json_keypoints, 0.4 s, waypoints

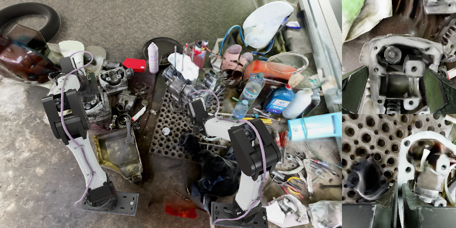R 373 -95 121, 60 -4 -80, 23 -95 22, 6. L 464 473 171, 51 17 -84, 37 -93 4, 87. Camera -118 21 1012, 52 3 -85, 10 -99 2
{"right": {"points": [301.0, -89.5, 216.3, 370.4, -82.1, 117.8, 376.3, -107.1, 123.6]}, "left": {"points": [402.2, 452.4, 271.5, 483.6, 423.2, 172.7, 443.9, 522.3, 168.4]}}

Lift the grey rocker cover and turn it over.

{"right": {"points": [285.1, -82.1, 263.3, 359.5, -56.0, 172.3, 367.8, -73.8, 176.2]}, "left": {"points": [381.5, 444.8, 303.6, 452.8, 410.6, 198.7, 412.8, 509.7, 193.8]}}
